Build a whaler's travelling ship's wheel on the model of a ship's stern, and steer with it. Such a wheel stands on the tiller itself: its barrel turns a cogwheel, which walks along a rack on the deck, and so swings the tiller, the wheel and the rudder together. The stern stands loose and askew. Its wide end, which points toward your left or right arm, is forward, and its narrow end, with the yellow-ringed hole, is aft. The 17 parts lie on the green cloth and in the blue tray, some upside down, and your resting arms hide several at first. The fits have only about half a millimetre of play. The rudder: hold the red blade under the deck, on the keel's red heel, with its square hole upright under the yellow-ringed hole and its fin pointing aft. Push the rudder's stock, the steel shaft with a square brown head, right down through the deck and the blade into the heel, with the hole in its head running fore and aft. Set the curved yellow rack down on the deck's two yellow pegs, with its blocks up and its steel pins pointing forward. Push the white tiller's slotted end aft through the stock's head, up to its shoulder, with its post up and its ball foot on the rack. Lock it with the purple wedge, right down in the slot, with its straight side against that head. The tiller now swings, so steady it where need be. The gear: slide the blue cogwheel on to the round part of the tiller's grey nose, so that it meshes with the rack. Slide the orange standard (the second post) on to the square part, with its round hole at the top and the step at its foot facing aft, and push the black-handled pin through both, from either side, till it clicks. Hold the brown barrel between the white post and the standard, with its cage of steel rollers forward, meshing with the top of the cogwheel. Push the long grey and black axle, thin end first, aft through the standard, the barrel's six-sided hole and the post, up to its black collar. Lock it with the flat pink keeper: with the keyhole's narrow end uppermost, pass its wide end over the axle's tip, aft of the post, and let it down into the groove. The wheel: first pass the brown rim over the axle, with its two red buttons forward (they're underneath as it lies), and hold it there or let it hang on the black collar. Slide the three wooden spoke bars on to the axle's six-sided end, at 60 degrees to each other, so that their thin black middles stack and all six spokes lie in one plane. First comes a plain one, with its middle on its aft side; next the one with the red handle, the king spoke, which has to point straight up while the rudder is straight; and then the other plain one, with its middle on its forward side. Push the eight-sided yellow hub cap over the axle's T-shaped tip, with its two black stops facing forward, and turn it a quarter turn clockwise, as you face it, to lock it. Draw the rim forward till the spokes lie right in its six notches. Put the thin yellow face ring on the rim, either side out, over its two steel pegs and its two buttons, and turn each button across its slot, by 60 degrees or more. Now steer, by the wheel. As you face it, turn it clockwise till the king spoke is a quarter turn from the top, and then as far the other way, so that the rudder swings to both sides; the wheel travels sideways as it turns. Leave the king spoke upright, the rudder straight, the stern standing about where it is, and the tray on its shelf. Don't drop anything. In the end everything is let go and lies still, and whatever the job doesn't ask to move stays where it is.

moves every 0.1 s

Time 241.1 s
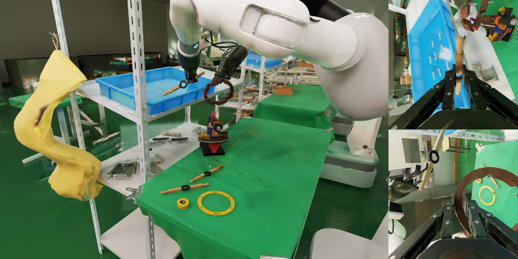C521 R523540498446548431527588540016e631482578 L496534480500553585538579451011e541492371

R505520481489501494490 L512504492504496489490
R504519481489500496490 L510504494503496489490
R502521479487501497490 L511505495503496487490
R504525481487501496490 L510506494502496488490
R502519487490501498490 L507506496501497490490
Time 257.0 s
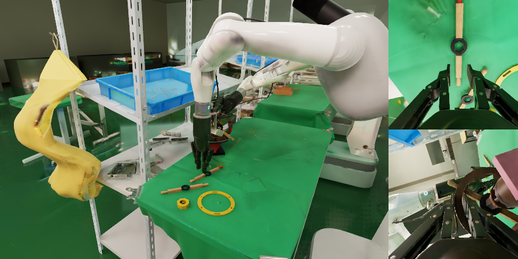C521 R522578503443519420530595501016e621531569 L508627466501600500565499424030e525493428

L501514500
L501509500
L501508500e499510497
L501508500e499510497
L501508499
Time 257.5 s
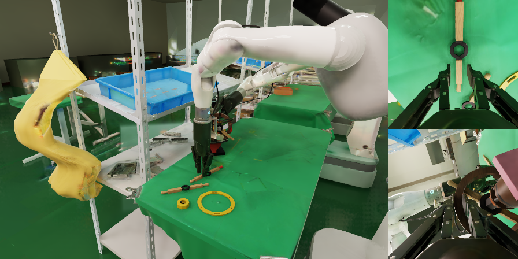C521 R522578503443519420530595501016e621531569 L509633466501600499565499424030e525498428

L500508500
L500508501
L501506501
L501503501
hold
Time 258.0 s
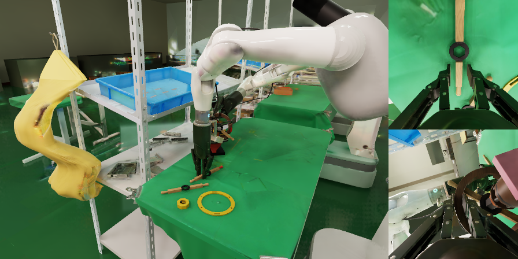C521 R522578503443519420530595501016e621531569 L508635466501600500565499424030e524500428

L500501501500501500469
L500501501500501500469
L501501500500501500480
L501500500500501500489
L501500500500500500489
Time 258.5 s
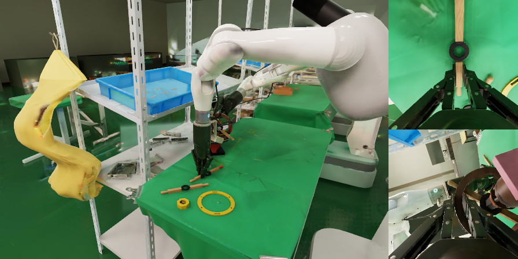C521 R522578503443519420530595501016e621531569 L508635466501600500564499423011e525500428

L501500500500500500489
hold
hold
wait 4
L499488500
L500477500
